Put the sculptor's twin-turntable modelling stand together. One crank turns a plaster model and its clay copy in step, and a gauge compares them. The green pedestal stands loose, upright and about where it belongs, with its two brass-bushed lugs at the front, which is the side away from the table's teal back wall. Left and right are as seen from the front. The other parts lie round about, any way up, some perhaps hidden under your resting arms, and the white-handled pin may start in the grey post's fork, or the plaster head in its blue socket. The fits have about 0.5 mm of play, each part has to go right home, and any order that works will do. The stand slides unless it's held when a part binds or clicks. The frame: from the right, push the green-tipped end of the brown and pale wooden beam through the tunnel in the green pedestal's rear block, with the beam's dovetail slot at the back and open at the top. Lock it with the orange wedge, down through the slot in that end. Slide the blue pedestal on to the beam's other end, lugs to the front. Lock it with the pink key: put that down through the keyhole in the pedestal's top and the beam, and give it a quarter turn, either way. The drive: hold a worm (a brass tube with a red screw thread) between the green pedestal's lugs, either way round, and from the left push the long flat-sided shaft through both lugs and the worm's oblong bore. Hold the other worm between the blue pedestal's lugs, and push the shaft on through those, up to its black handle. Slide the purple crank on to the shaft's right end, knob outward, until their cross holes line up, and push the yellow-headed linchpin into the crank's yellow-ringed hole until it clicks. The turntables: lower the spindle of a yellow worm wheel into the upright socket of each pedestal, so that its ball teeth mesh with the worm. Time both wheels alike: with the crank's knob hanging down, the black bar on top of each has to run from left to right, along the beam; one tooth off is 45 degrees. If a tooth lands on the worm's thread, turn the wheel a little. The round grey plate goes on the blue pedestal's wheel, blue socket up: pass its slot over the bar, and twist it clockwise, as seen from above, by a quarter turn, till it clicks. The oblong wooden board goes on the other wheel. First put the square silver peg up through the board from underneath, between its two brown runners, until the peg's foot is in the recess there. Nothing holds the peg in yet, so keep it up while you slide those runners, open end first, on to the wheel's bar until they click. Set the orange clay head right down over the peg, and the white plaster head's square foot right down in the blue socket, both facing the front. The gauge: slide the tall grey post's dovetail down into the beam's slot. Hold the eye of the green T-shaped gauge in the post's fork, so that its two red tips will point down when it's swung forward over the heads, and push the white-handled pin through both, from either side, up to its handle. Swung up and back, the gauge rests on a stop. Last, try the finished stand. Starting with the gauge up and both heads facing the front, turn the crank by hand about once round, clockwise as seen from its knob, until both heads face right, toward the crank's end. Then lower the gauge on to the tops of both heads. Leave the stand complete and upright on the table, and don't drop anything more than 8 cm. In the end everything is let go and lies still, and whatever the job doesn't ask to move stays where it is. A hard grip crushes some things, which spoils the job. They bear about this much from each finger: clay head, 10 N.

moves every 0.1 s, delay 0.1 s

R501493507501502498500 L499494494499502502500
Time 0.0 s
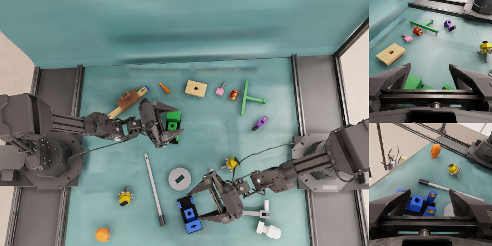C574 R499732249412532467458477588070 L492736322590533528532494405069

R501486513501504495500 L498487489498503505500
R505472523501508492500 L495473481497505507500
R507463532501510491500 L492465474496507508500
R514458536500512490500 L486461470497509510500
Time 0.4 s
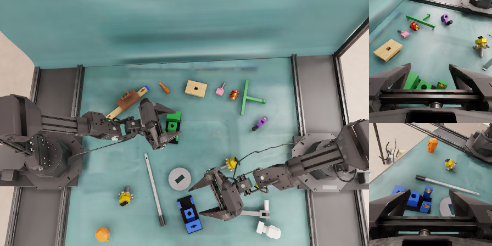C574 R501729254413541472461478589070 L489733318587542524529494404069

R519458538500512489500 L481459469497509510500
R527458536500512488500 L475458470498509510500
R532459536499512488500 L470459470498508511500
R538460533499511489500 L464459472499508511500
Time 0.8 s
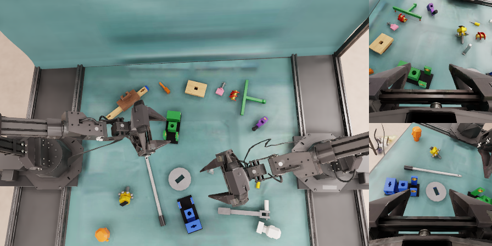C574 R510717267418555484471484594070 L480722308582556513520493402069

R543462532499511489500 L459461473499508511500
R550466529498511488500 L453464475499508511500
R554468527497511488500 L449467477500508511500
R558473524497511488500 L443471479500508511500
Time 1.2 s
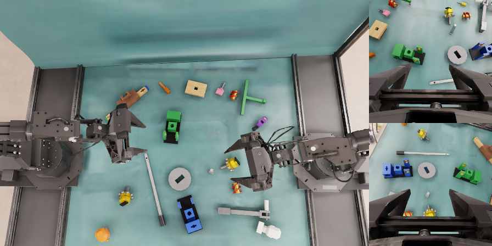C574 R527706278426567494482488598070 L464712299572569505512494401069

R561476521497510488500 L439474481501507511500
R563480516497509489500 L437478485501506512500
R564482514496509489500 L436481487501506512500
R558488510497508490500 L442485491501505510500
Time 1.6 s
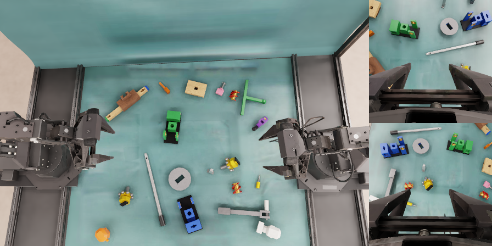C574 R550700285436577500493494600070 L441705293561579500505496400069

R552490507497507491500 L448488494501504509500
R540493504498505493500 L461490496501503507500
R531494503499503494500 L469492497501503505500
R516495501499501497500 L484494498501502503500
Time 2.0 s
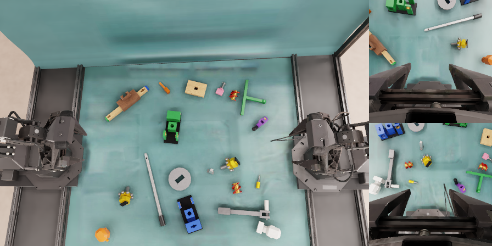C574 R569698288445583502501499600070 L423703291552585498502497400069

R506496500 L495494499
R499496499 L501494500
R498496500 L503493501
R498496500 L503494501
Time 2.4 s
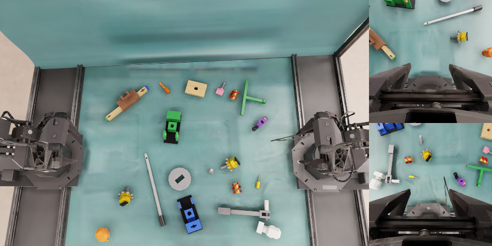C574 R572698288446584502502499600070 L420703291550586498500497400069

R497496500 L503494501
R497497500 L503496500
R498499500 L502498500
hold
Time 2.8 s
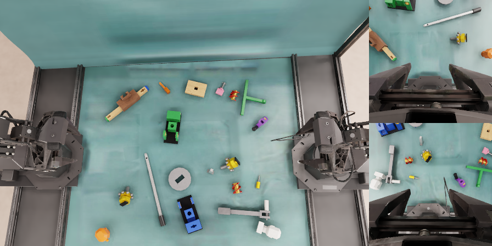C574 R572697288446584502502499600070 L420701291551586498500498400069

hold
hold
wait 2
L511505508501495499493
L523511516502491497493
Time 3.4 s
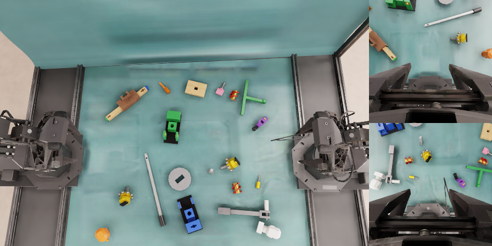C574 R571697288446584502502499600070 L421701291551586498500498400068

L535522531503485496495
L541532543503479496500
L538539553504477495500
L533542556505478495500
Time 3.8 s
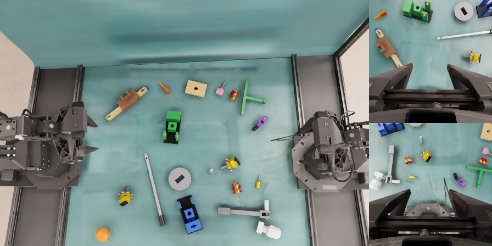C574 R571697288446584502502499600070 L434707301555583511519501402062

L523545559505479494500
L515547560505480494500
L504549560504480494500
L496551558504481494500
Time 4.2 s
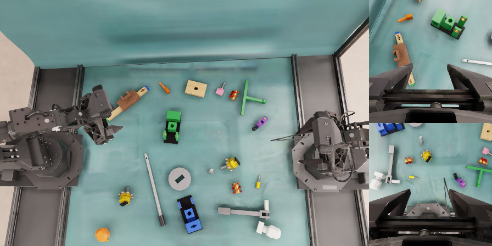C574 R571697288446584502502499600070 L443723322555578529543504410062

L486550551503483493500
L480548545502484492500
L479543532501487493500
L480539521500490494500
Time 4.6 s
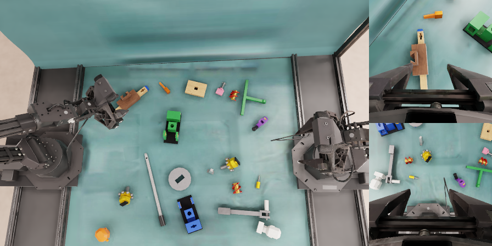C574 R571697288446584502502499600070 L440740340554573543561501421062

L486531509500495496500
L490525502500497498500
L493514499
L493507497
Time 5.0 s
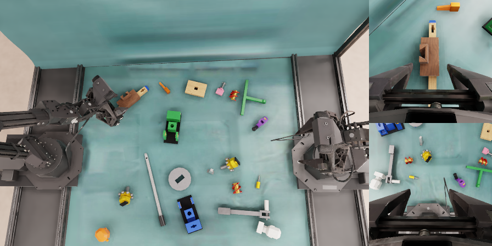C574 R571697288446584502502499600070 L437751344554571546566498425062

L494501497
L494501497
L494500497
L494501497
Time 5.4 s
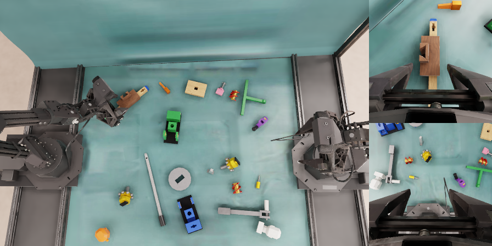C574 R571697288446584502502499600070 L437751344554571546566498425062

L496499498
L498498500
L499498501
hold
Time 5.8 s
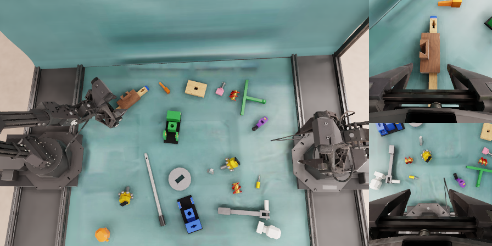C574 R571697288446584502502499600070 L436751343553571546566498425062

hold
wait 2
L503504502
L506508505501500499500
L508512507
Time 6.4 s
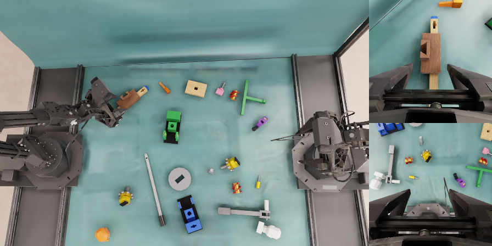C574 R571697288446584502502499600070 L436752344554570546567498425062

L509512508
L510510508
L510509508
L508506506501501499485
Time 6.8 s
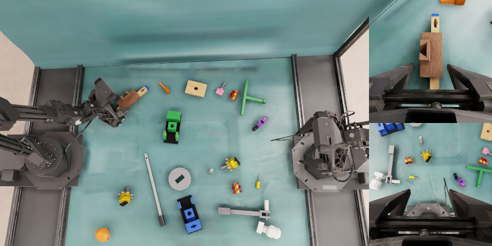C574 R571697288446584502502499600070 L438756345554570547567498426062

L506502504501501499485
L504500503501501499491
L503499503
L503499502
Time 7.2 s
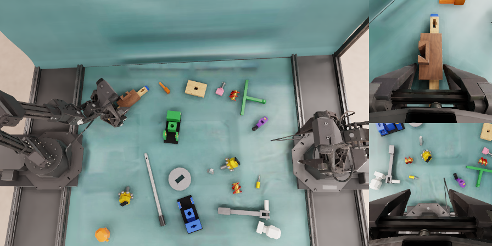C574 R571697288446584502502499600070 L439758346555570547566499425048

L503499502
L503499502
hold
hold
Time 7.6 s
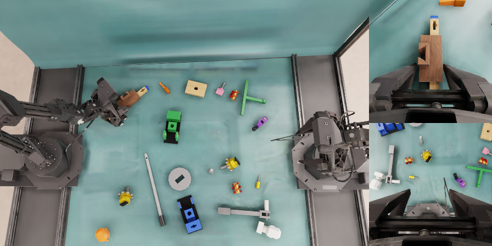C574 R571697288446584502502499600070 L439757346555569547566499425047

L500500500499500500469
L500500500499500500469
L500500500500500500479
L500500500500500500479
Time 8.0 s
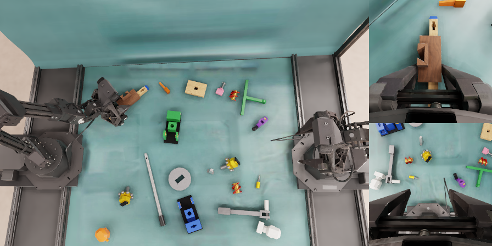C574 R571697288446584502502499600070 L440757346555569547566498425038

L500500500500500500479
L500494500
L500487499
L500480499
L501474500
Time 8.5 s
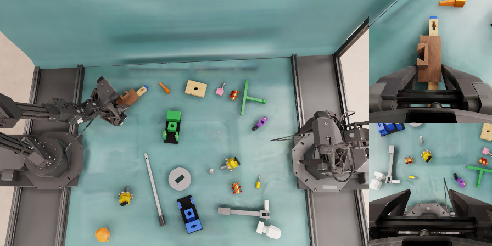C574 R571697288446584502502499600070 L439755346554570546566498425038

L501476501
L502479502
L502486502
L502491501
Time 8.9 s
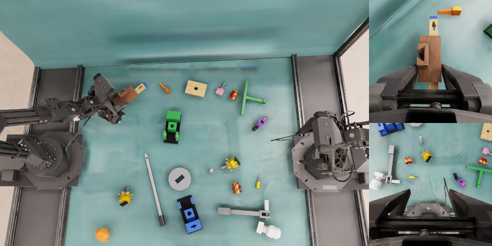C574 R571697288446584502502499600070 L439749346554570546566498425038

L502495502
L502496502
L503496502
L503496502
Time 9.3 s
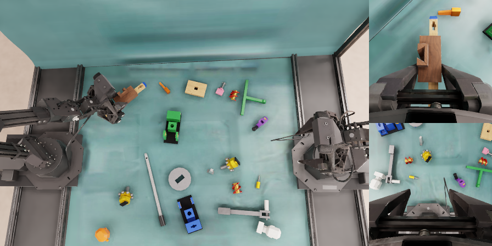C574 R571697288446584502502499600070 L439748346554570546566498425038

L502496502
L502497501
L501498501
hold
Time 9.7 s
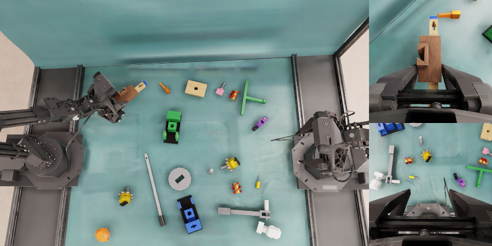C574 R571697288446584502502499600070 L439748347555569547566498425038

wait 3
L513498497499503501490
L526495494498505502490
R487501499500500503493 L544491485496510504490
R474503497499500505493 L555490477495513505490
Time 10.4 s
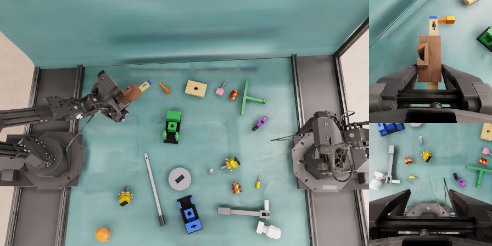C574 R571697288446584502502499600068 L445745346556570545564498423038

R456508495498500508495 L559489467494515505490
R445514494497500510500 L559488461494516505490
R441517492495501512500 L555487455494516505490
R441518492495501513500 L553486451493516504490
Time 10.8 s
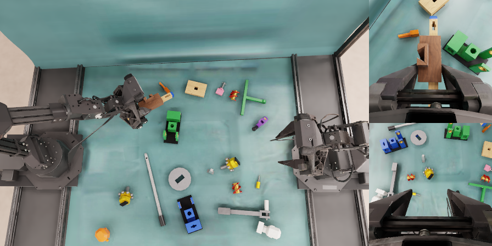C574 R552699286435576499501502600063 L467740333559576528548495412038

R444520492495502513500 L548486446493517504490
R447520492495502514500 L544485442493517504490
R452521491494502514500 L538484438493517504490
R457521490495501514500 L535484436493517504490
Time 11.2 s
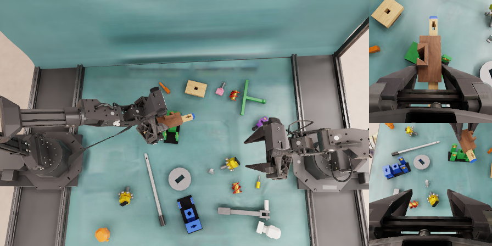C574 R532705284424565497503508600063 L483734314559580510530489405038

R462521490495501514500 L529483434493517504490
R466520490495501514500 L525482433494517503490
R471519491495501515500 L519484438495516503490
R476520491496501515500 L515485443495515503490
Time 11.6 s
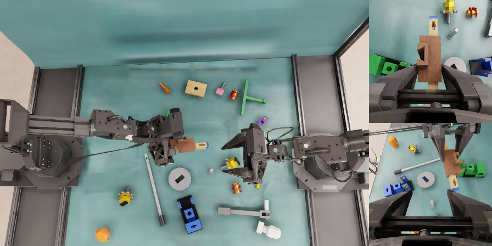C574 R519712282415553495503514599063 L491729295557582494515483402038

R481519493496502515500 L510488456496512502490
R485517494496503514500 L506490464497510502490
R490514495496502513500 L503493478498506501490
R494511495497501512500 L502496488499504500490
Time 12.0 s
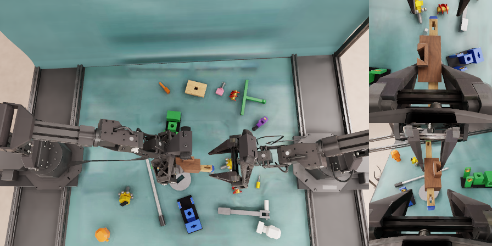C574 R511720280407536496503519598063 L494725279553583483502479402038

R499508497498501509500 L501498496
R501505496498500508500 L501499497
R503502497499500505500 L501499498
R504500498 L500499498
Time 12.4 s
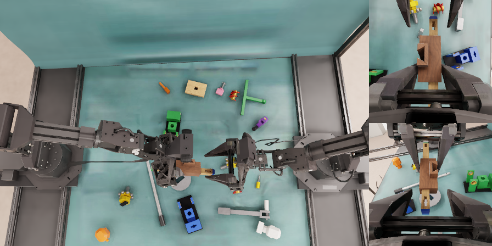C574 R509723279404528496502521598063 L494725279553583482501478402038

R505498498 L500499498
R505498498 L500499498
R505498498
R505498498
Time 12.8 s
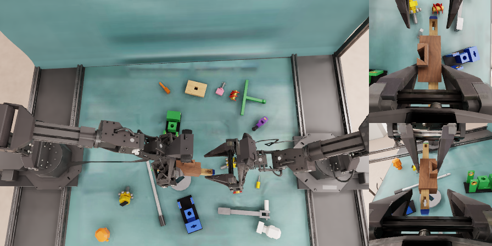C574 R509723279404527496502521598063 L494725279553583482501478402038

R504497498
R502496499
R501496499
hold
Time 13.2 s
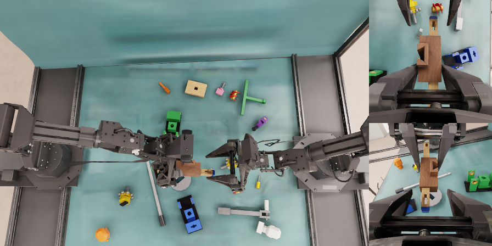C574 R510723279404527496502521598063 L494725278553583482500478402038

hold
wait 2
R491502499
R483505499
R482503499
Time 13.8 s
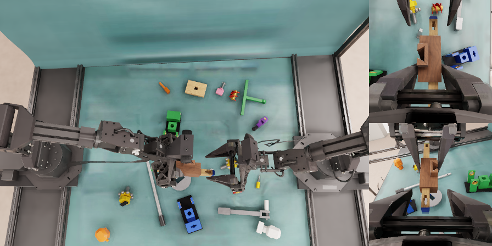C574 R509723278404527496502521598063 L494725278552583481500478402038

R482502499499499501500
R482502499
R482502500
R484501502
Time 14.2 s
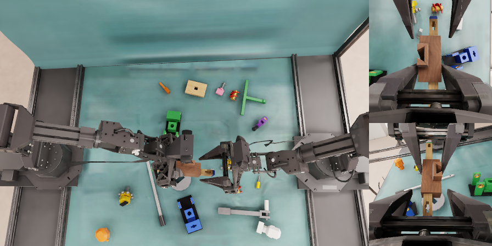C574 R504725277404527494500521598063 L494725278552583481500478402038

R489501503
R490500503
R489500503
R488501503
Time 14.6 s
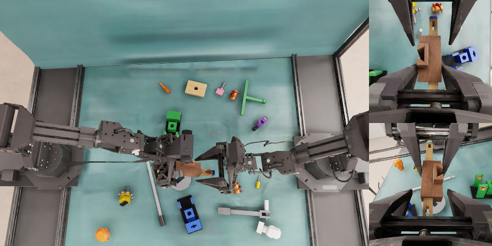C574 R502726277404527494499521598063 L494725278552583481500478402038

R487501503
R489500503
R492499504499501501485
R494498504499501501485
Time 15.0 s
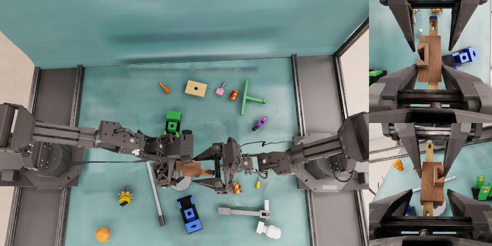C574 R499726276404527494499521598056 L494725278553583481500478402038

R495498504499501501491
R495498504
R495498504
R496498503
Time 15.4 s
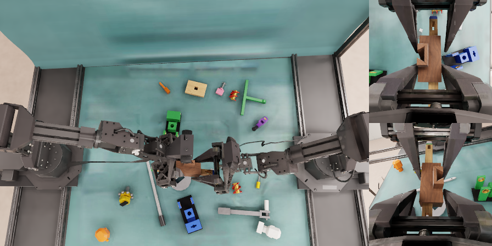C574 R498726277404526494500522598048 L494725278553583481500478402038

R498500501
hold
hold
R500499500500500501469
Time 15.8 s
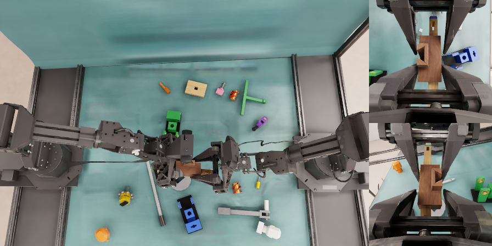C574 R498726277404526494500522598048 L494725278553583481500478402038

R500500500500500500469
R500500500500500500480
R501501500500500500480
R501501500500500500480
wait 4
L500500500501500500514
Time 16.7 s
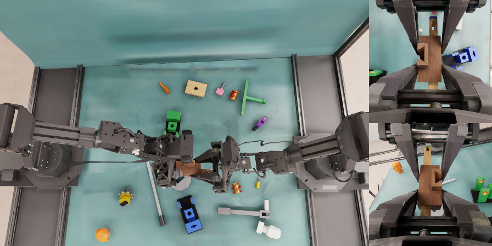C574 R498726277404526494500522598037 L494725278552583481500478402038

L500500500500500500513
L500500500500500500510
hold
hold
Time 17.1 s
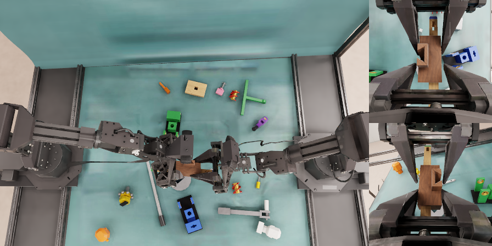C574 R498726277403525494500522598037 L494725278553583482500479402049

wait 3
L493489502
L486479504
L484472506
L483473508
L488484507
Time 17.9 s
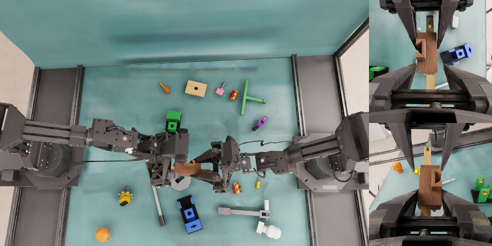C574 R498726277403526494500522598037 L491719278552583481498479402049

L494493506
L497499505
L498501505
L498500505
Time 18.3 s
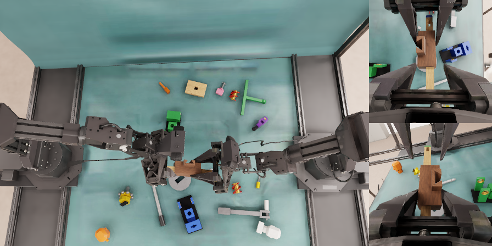C574 R498726277404526494500522598037 L489715279553583481498479402049

L498500505
L499501504
L499501502
L499502501
hold
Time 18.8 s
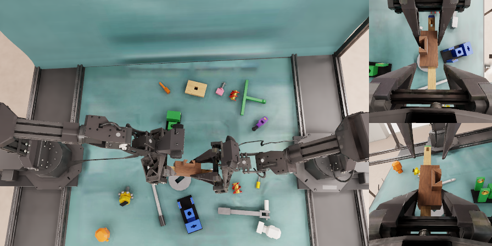C574 R498726277404526494500522598037 L489715280553583481499478402049

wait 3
R506503512503501498490 L504505513503497498492
R512506525505502496490 L509509526505494496492
R524511542509503494490 L514516547510490493495
R533511552511504493490 L517521561513488491500
R540516555512504491490 L516525570515489490500
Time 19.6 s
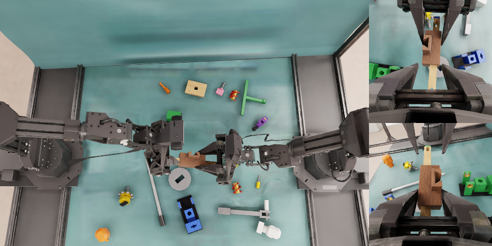C574 R503730287405532499504516599037 L492718291559580492506486401042

R544519554511504489490 L513525572516490490500
R540526554510503489490 L508525573517492489500
R536531554509503489490 L505525573518494488500
R525536550505502492490 L500525567517498486500
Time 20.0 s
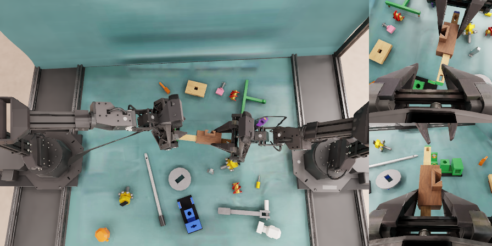C574 R517737307410543509510501599037 L496725316570570515518503402042

R518540545502501494490 L495526561516501486500
R513536536500499496490 L489525546512506486500
R509529529499499498490 L484526534509510487500
R503519519 L479526516504514487500
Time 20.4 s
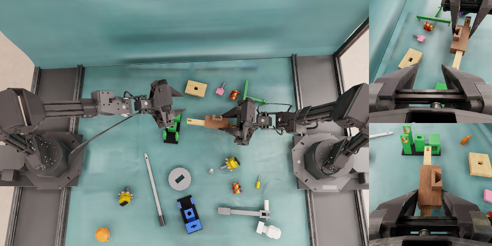C574 R525752324414550512513499599037 L494733339583550525518518403042

R498511512 L475525505500516487500
R492505506 L470523490494518486500
R488501503 L466521480490519486500
R490500502 L466518474486517487500
